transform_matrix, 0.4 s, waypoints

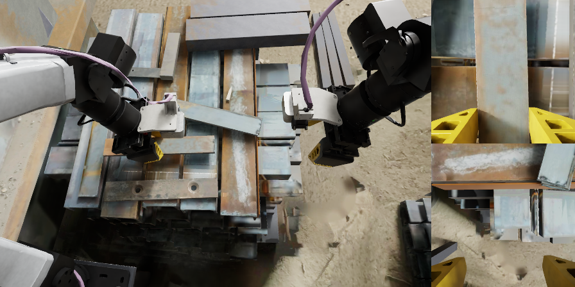R 278 -124 99, -6 41 -91, 100 9 -2, 61. L 273 168 34, -1 -38 -92, -99 -12 6, 39. Camera 52 -2 554, 41 9 -91, 11 -99 -5
right matrix: -0.076 0.996 -0.055 0.278 0.909 0.092 0.406 -0.124 0.409 -0.020 -0.912 0.099; gripper: 0.061
left matrix: 0.134 -0.991 -0.012 0.273 -0.916 -0.119 -0.383 0.168 0.378 0.062 -0.924 0.034; gripper: 0.039

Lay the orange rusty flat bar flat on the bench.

right gripper: 0.062
left matrix: 0.105 -0.994 0.037 0.282 -0.907 -0.111 -0.405 0.164 0.407 0.009 -0.914 0.021; gripper: 0.000
